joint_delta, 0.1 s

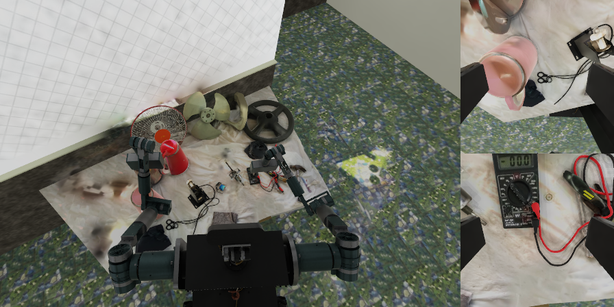R joints -54 84 63 -74 20 98 21, 542 -196 132, 10 4 -99, 8 -100 -3, 80. L joints -133 -95 102 -107 -7 151 -19, 458 396 391, -1 3 -100, 1 -100 -3, 79. Camera -84 17 1506, 49 -2 -87, -5 -100 -1

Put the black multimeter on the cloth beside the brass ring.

R478446520364538597523500 L500500500500500500500501
